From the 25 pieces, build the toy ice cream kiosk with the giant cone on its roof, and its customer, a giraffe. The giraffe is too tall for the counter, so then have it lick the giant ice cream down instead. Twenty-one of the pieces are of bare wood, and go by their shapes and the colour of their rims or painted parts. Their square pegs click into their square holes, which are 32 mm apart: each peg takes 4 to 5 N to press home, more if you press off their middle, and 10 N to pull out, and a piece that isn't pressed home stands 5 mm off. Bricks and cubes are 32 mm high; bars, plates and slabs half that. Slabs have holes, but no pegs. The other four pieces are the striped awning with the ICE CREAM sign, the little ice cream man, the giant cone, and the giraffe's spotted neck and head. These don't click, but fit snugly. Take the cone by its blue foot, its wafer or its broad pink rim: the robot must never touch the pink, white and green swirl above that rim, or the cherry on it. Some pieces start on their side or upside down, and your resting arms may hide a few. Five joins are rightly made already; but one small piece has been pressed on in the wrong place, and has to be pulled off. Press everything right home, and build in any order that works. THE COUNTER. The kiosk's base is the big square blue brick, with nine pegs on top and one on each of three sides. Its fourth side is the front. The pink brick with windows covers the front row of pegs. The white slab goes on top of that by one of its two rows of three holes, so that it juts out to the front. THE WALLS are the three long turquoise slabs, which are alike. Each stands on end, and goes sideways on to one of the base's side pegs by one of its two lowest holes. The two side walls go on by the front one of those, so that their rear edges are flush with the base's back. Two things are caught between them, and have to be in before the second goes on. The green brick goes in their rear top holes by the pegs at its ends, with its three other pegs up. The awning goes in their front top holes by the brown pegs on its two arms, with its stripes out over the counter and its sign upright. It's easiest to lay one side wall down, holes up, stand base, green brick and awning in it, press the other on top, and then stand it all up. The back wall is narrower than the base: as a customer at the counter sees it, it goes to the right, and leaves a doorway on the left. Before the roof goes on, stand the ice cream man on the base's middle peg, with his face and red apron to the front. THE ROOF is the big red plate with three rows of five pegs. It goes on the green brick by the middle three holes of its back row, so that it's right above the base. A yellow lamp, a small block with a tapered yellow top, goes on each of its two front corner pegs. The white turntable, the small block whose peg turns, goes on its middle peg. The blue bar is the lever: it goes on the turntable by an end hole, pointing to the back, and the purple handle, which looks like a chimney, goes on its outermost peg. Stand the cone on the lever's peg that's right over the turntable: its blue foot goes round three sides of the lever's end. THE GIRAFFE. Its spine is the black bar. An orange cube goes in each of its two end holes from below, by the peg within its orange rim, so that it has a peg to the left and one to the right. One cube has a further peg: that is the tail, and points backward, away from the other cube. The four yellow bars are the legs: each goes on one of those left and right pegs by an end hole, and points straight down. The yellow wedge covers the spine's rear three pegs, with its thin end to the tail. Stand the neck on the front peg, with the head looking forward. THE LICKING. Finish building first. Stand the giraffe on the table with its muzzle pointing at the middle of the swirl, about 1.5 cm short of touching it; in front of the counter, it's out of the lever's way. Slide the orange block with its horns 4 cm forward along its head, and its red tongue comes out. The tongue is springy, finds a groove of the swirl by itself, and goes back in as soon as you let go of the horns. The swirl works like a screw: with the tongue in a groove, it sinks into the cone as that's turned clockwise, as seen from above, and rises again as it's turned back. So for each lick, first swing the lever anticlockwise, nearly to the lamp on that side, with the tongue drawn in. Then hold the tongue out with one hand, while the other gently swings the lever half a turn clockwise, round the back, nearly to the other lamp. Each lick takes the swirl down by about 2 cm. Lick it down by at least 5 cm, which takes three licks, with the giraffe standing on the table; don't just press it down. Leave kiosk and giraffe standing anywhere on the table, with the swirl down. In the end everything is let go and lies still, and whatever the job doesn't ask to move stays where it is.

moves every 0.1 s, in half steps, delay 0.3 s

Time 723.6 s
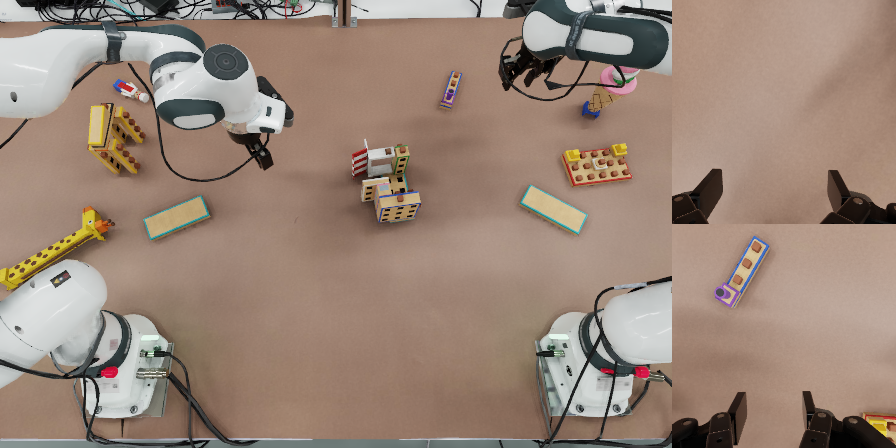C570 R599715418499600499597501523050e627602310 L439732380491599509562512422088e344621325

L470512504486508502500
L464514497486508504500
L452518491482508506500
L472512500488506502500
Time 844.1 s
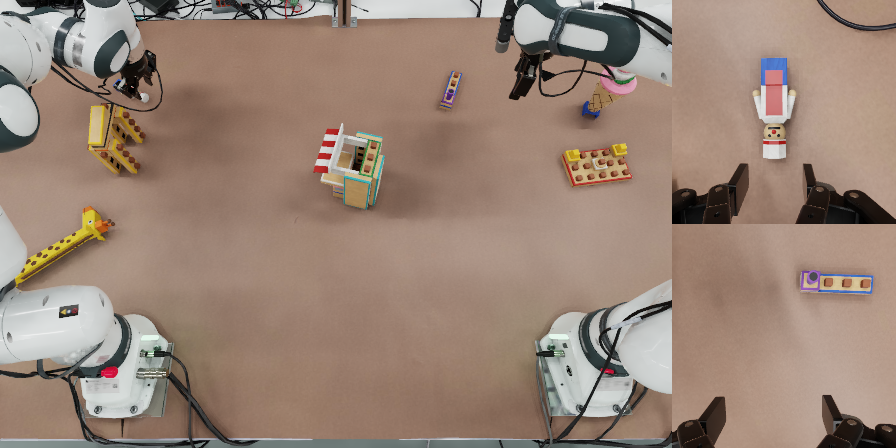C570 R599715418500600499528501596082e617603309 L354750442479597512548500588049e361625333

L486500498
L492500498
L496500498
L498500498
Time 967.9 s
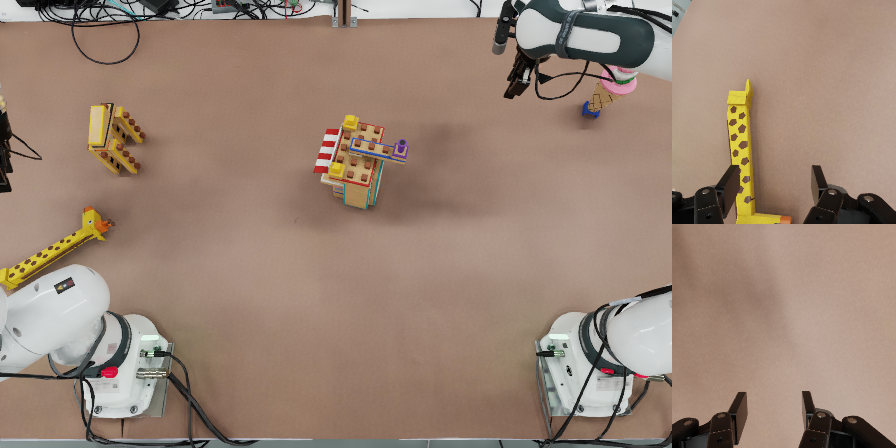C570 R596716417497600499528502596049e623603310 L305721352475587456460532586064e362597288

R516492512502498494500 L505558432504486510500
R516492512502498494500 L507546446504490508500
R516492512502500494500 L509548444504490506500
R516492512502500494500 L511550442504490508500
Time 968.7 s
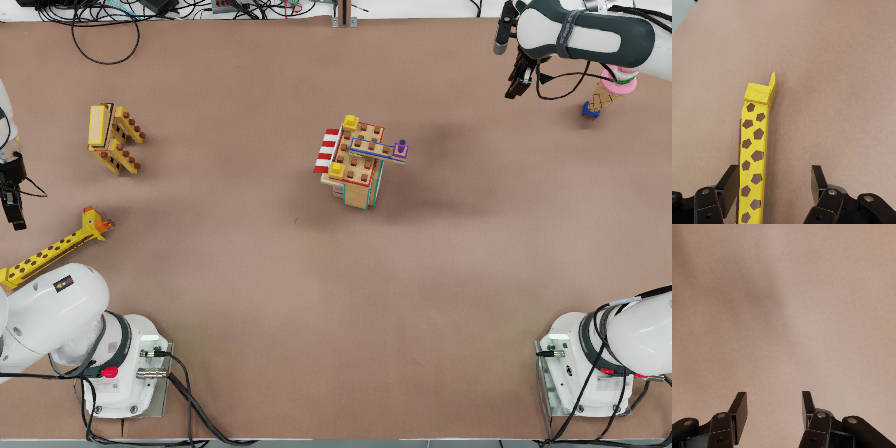C570 R597716418497600499528502596049e623603310 L307736335475585453447528580064e361596287

R512492512 L509534466
R506492510 L509530468
R502494506 L508524472
R500496502 L508518476
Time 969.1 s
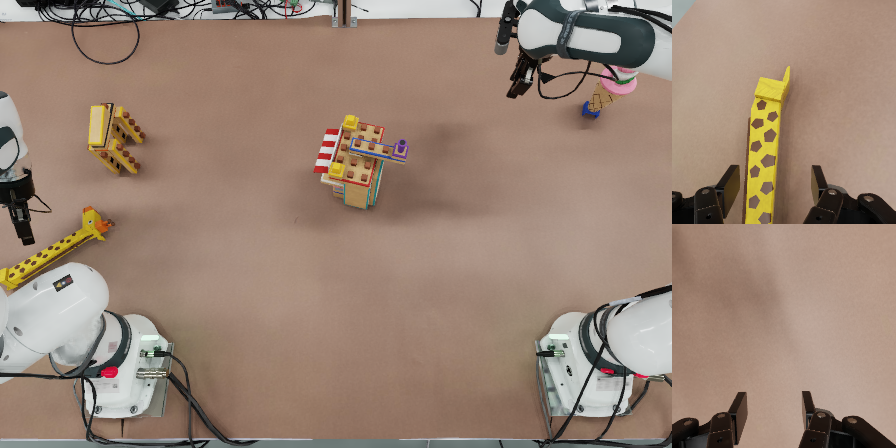C570 R599716418498600499528501596049e623603310 L309741329475584453445527579064e361596287

L510514480
L508512482
L506508486
L506506484
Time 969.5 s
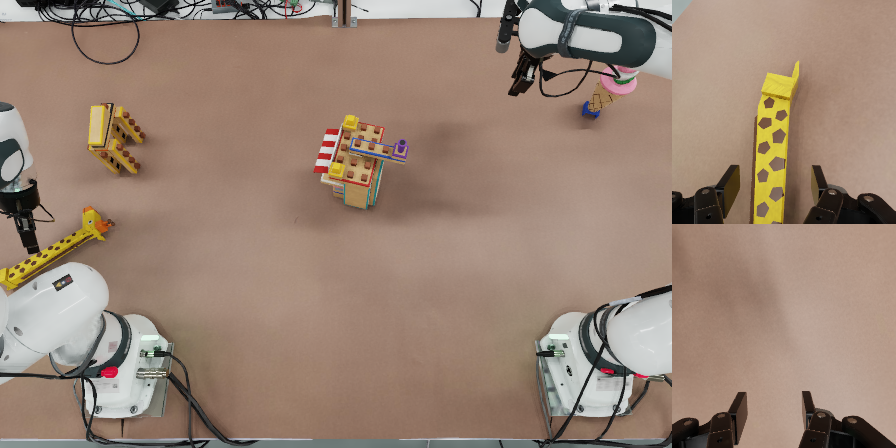C570 R599715419499600500527500596049e623603310 L310744325475584453445528579064e361596287

L506506484
L504504486
L502502490
L500500494
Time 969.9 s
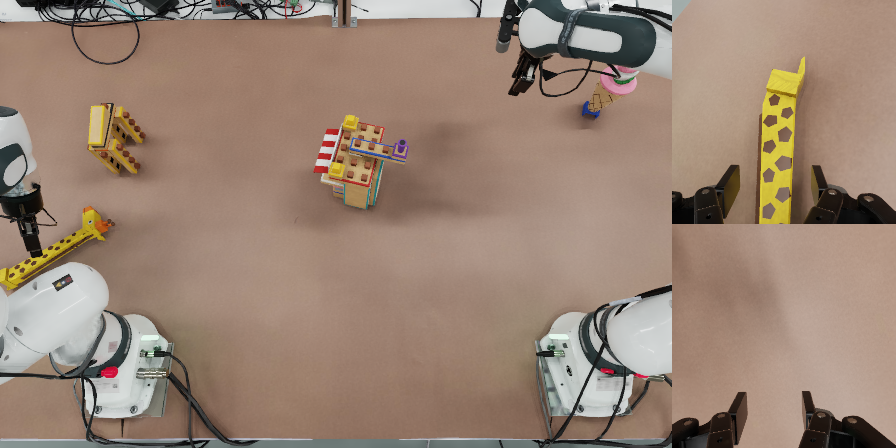C570 R599715419499600500528500596049e623603310 L311746324475584452445528579064e361596287

L498500496
L500498496
L500498496
hold
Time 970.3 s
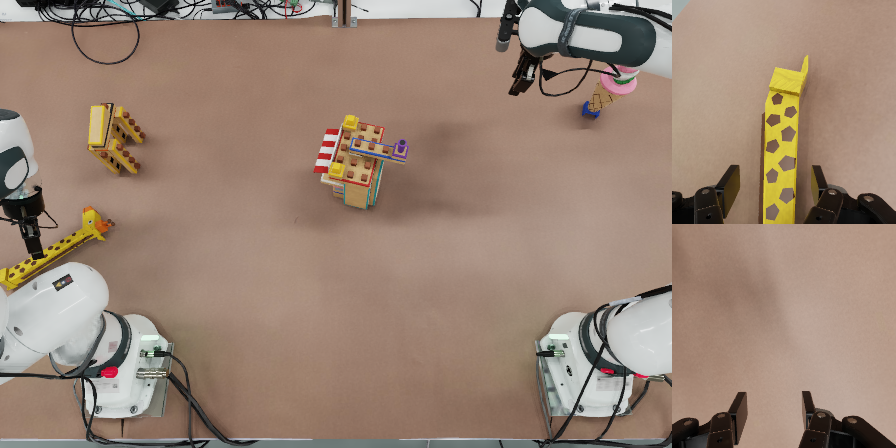C570 R599715419499600500528500596049e623603310 L312746323475585453445527579064e361596286

hold
hold
hold
hold
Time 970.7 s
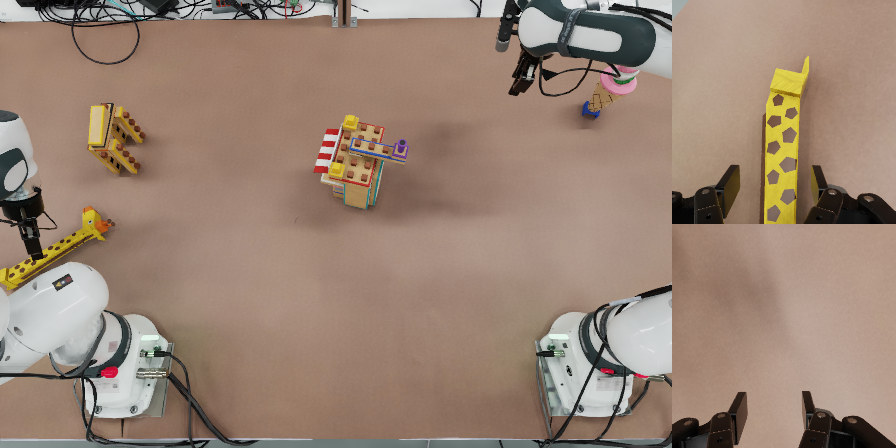C570 R599715419499600500528501596049e623603310 L312746323474585454445526579064e362596285

hold
hold
hold
hold
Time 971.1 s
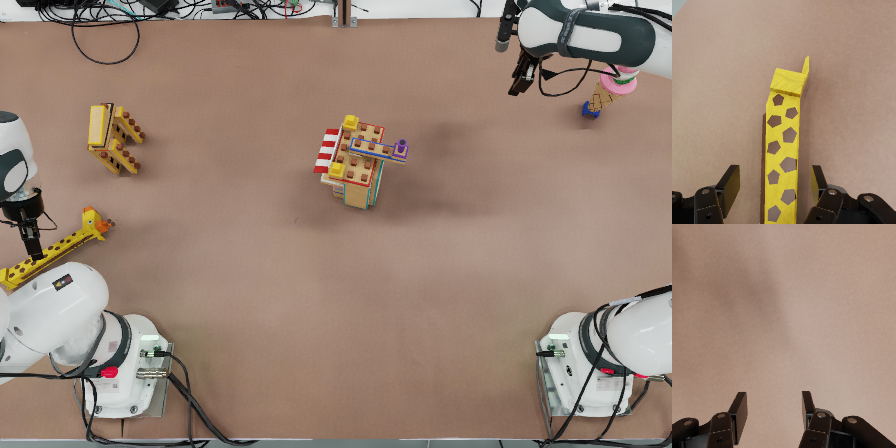C570 R599715419499600500528501596049e623603310 L312746322474585454445526579064e362596285

L494516490502500500500
L490530482504498500500
L490532482
L492536480
L494536486
L496538490
L498538494
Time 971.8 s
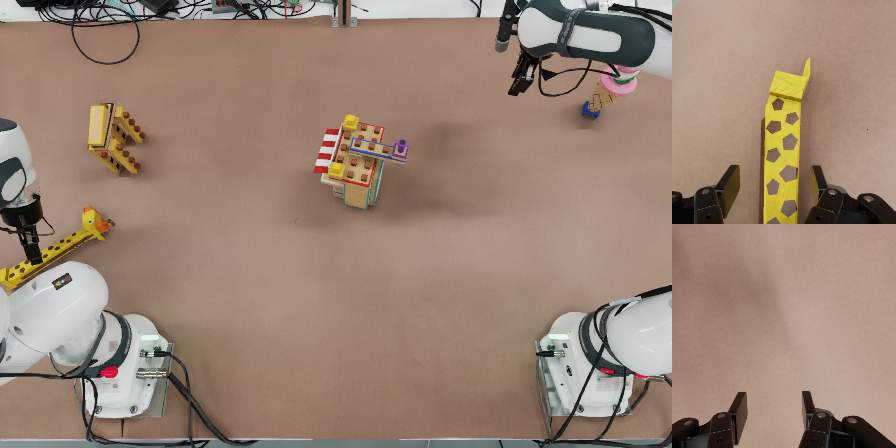C570 R599715419499600500528501596049e623603310 L310748320473586456444523580064e361596285

L498540496
L498540496
L496540496
L496538496
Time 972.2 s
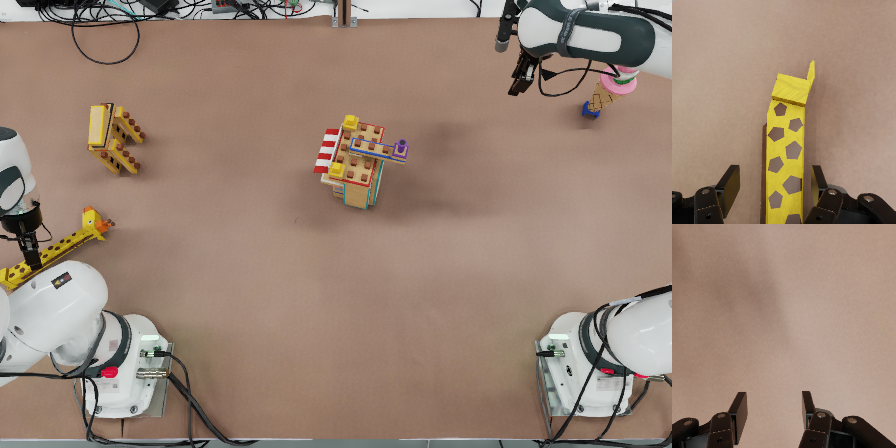C570 R599715419499600500528501596049e623603310 L309750318473586457444522580064e360596285

L498534498
L498530500
L500524502
L500522504
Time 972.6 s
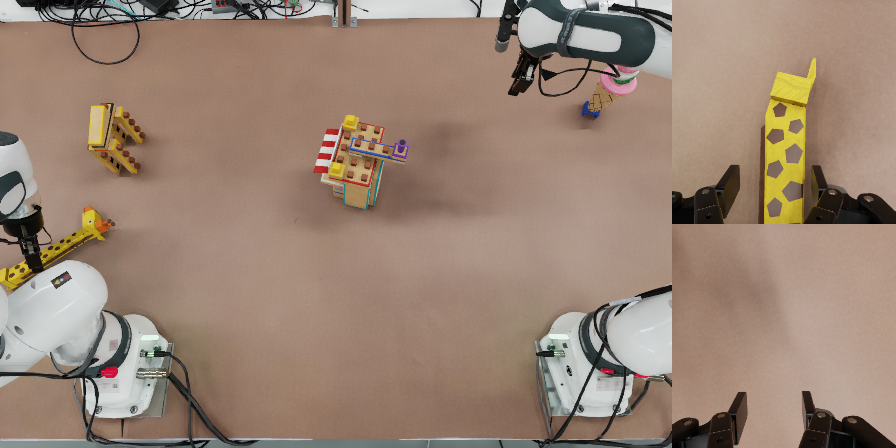C570 R599715419499600500528501596049e623603310 L308753317473586457444523580064e358597287

L500520504
L500520504
L500520504
L500520504
L500520504
L498520504
L496516506
L494510508498500498491
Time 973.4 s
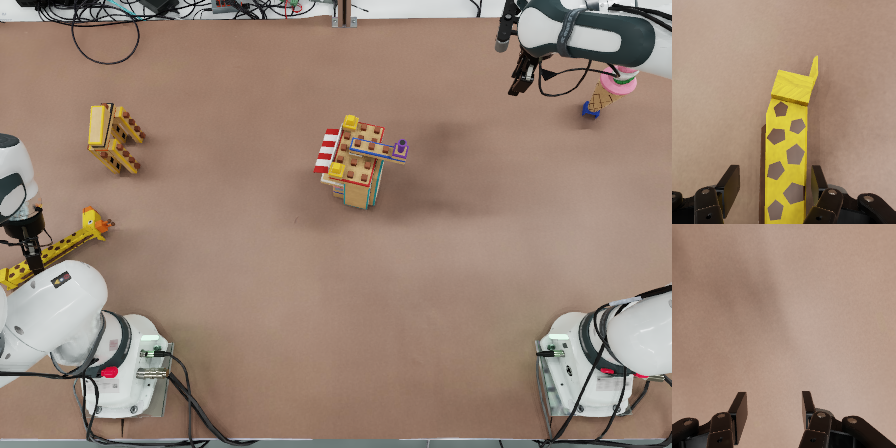C570 R599715419499600500528501596049e623603310 L309754316474586457444523580064e357597288

L494504506500500500491
L494500506500500500491
L494500504
L496498504
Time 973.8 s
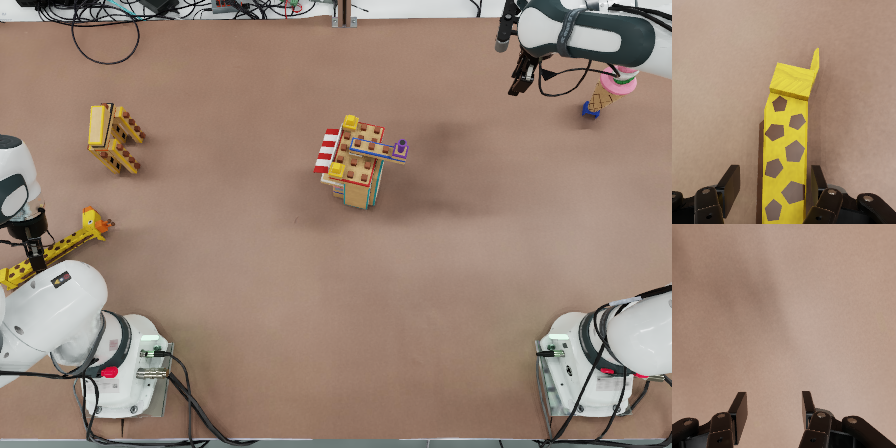C570 R599715419499600500528501596049e623603310 L309756316475586456444525579055e355598290

L496498504
L496498504
L496498504
L496498504
L496500504
L498500502500500500460
L498500500498500500460
L500500500498500500460
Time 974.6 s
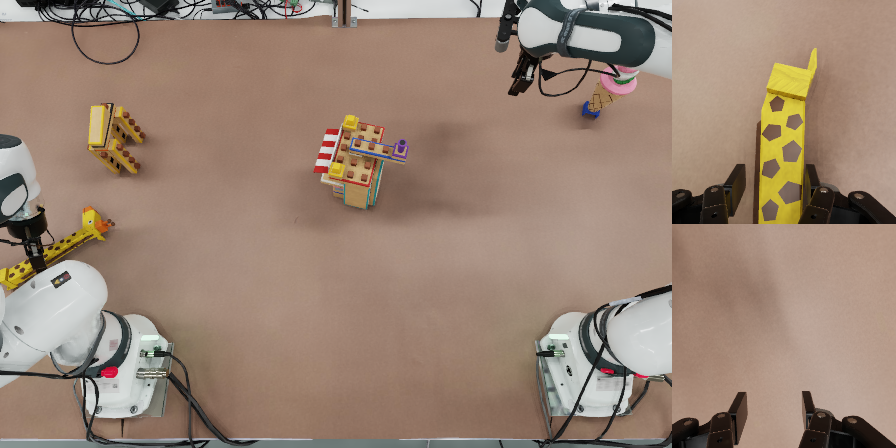C570 R599715419499600500528501596049e623603310 L309756317475586456444524579054e355598290

L500500498498500500460
L500500498498500500460
L500500498498500500460
L490494506
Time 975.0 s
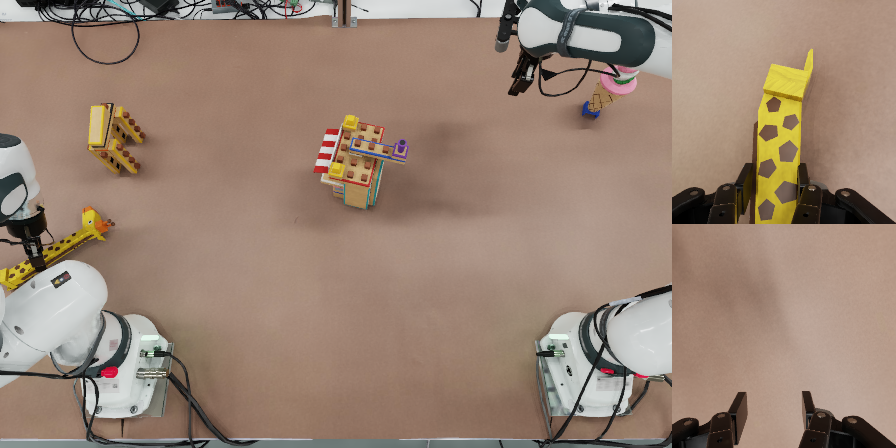C570 R599715419499600500528501596049e623603310 L308756317474586456444524579040e355598290

L482486514
L466468527
L453454537
L443430553
L439412567
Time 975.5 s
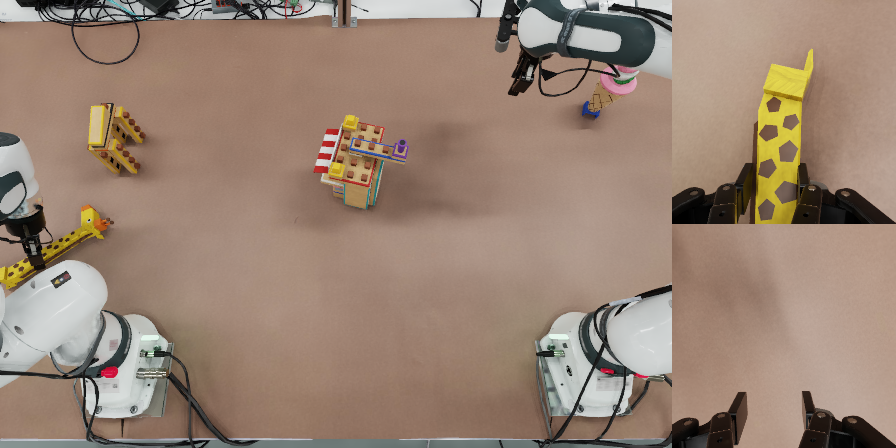C570 R599715419499600500528501596049e623603310 L306755319473586457444523579040e354598290

L441394575496498494490
L449382579496498494490
L463372581496496492490
L477368584496496492490
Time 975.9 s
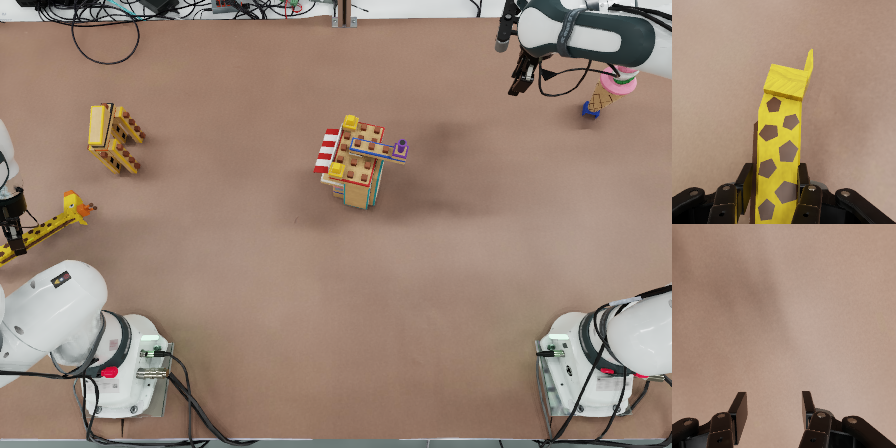C570 R599715419499600500528501596049e623603310 L296745328473586456443523579040e354598290

L491364584494496492490
L501362584494496490490
L515362586496494488490
L525364586496494486490
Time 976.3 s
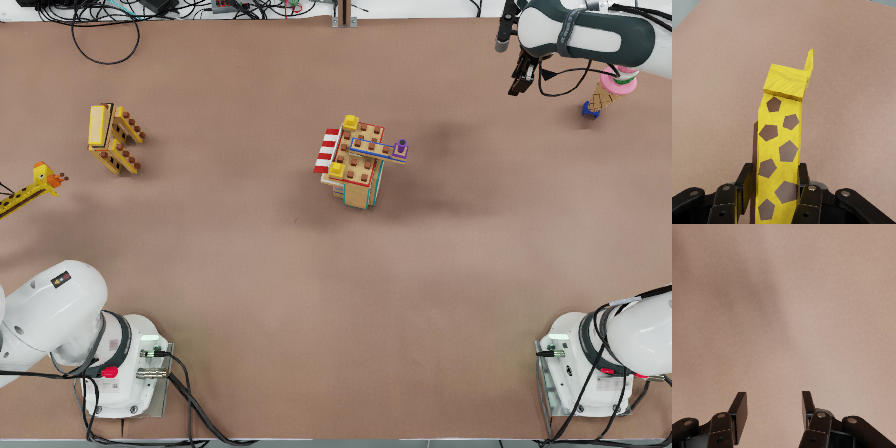C570 R599715419499600500528501596049e623603310 L286728340475585454440524576040e355598290

L539366585496494482490
L549370585496494480490
L563376585496492478490
L573382583496492476490
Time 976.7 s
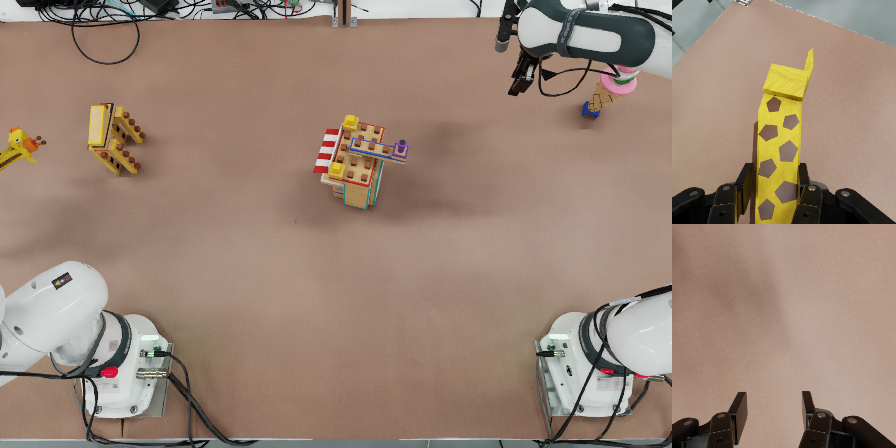C570 R599715419499600500528501596049e623603310 L285707351478584451437526573040e356598291

L591386577496492470490
L603390572497492468490
L615394566501490462490
L625398562503490458490
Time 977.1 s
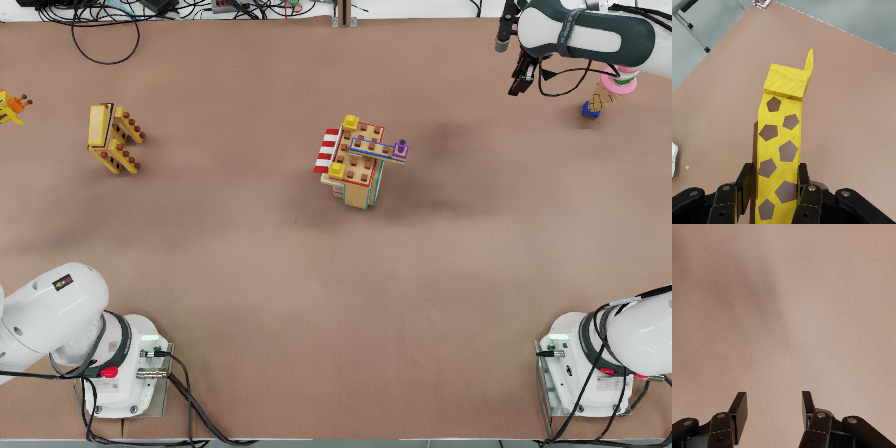C570 R599715419499600500528501596049e623603310 L292689361487585449434531569040e355599294

L623416554507490456490
L617430548509492454490
L603448540509494458490
L605460536511496456490
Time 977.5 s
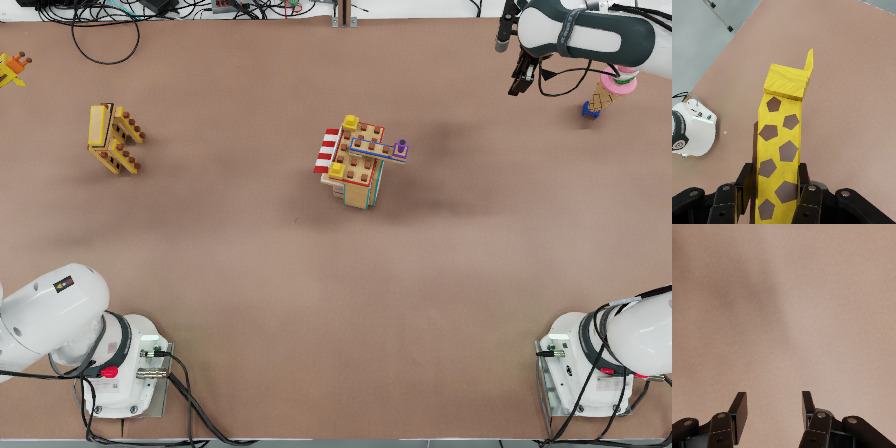C570 R599715419499600500528501596049e623603310 L307675368504586449435541565040e354601298

L609470536515496450490
L603480548519498446490
L591488557521500444490
L575496571525506444490
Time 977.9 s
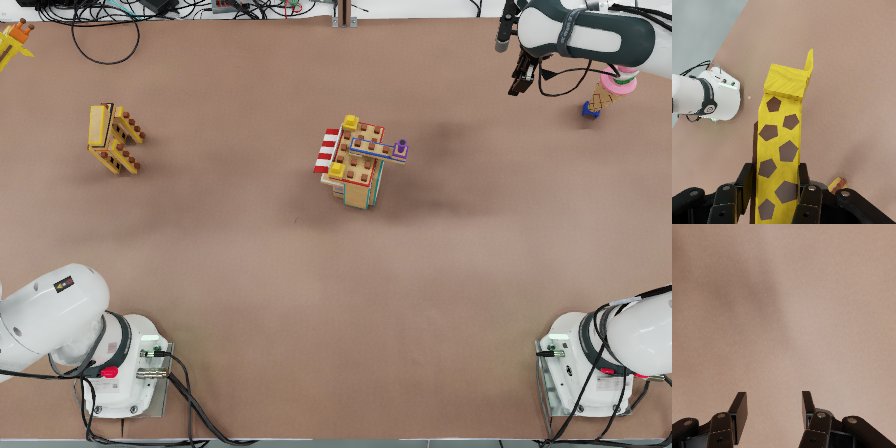C570 R599715419499600500528501596049e623603310 L320670373522586454441549564040e352602300

L565502585529508444490
L549500571523508458490
L545502579527508460490
L549502587531510458490
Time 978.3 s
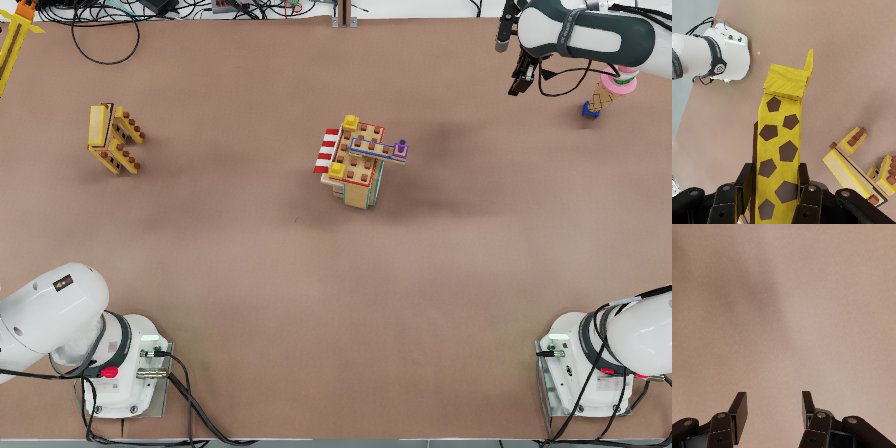C570 R599715419499600500528501596049e623603310 L330672381543582463451555568041e349604302

L543494573527510466490
L545498577529512462490
L547500585535512459490
L552504595539512455490
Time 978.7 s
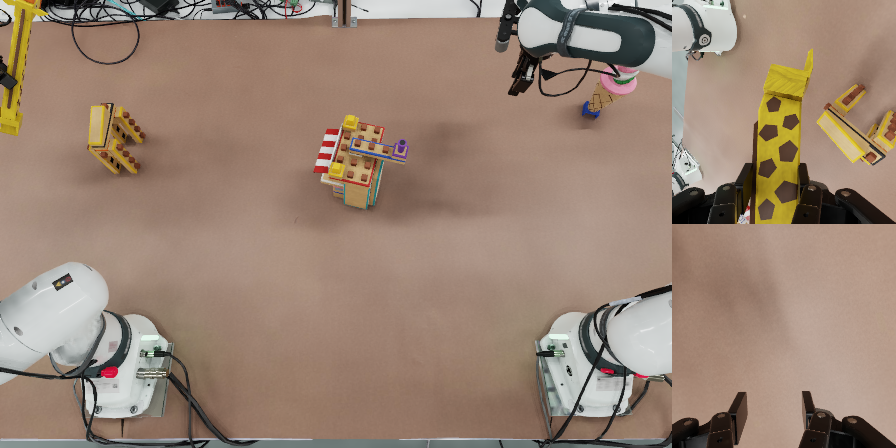C570 R599715419499600500528501596049e623603310 L333676390555578470461556573041e345608307

L550510599543514453490
L550512597543516453490
L550510597545516453490
L549510593545516455490
